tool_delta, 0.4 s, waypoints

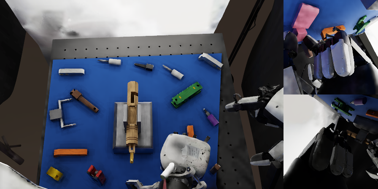R 224 604 219, -87 43 -23, 36 25 -90, 97, tips 41 137 67, 44 10 77, 27 75 4, 40 74 -11, 54 71 -26. L 112 669 132, 63 76 -17, 28 -1 96, 14, tips 31 -95 69, 28 -56 72, 13 -73 13, 26 -76 -3, 41 -77 -15. Camera 684, 0 89 46, 100 0 0

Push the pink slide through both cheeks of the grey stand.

R500500500 L473501470500501499486
